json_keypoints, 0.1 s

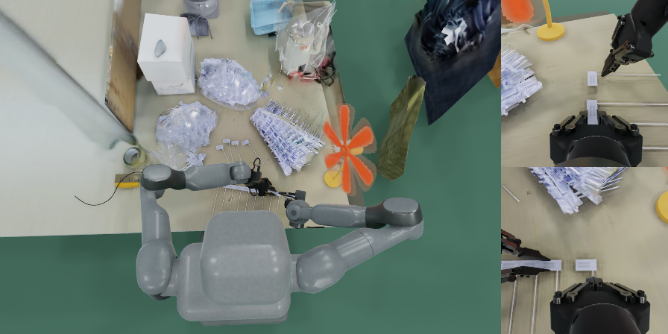R 325 -268 20, 36 -8 -93, -19 -98 1, 1. L 370 -187 14, -12 -64 -76, -98 19 0, 19. Camera 9 -39 1346, 36 -2 -93, -3 -100 1
{"right": {"points": [281.5, -258.6, 130.9, 327.2, -257.5, 19.5, 323.2, -277.9, 19.6]}, "left": {"points": [384.2, -110.6, 105.0, 350.6, -183.0, 13.4, 388.6, -190.5, 13.6]}}

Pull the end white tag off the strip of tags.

{"right": {"points": [281.7, -262.3, 144.4, 327.9, -261.6, 33.2, 324.0, -281.2, 33.3]}, "left": {"points": [384.1, -110.7, 105.2, 359.8, -184.9, 13.5, 379.4, -188.8, 13.6]}}
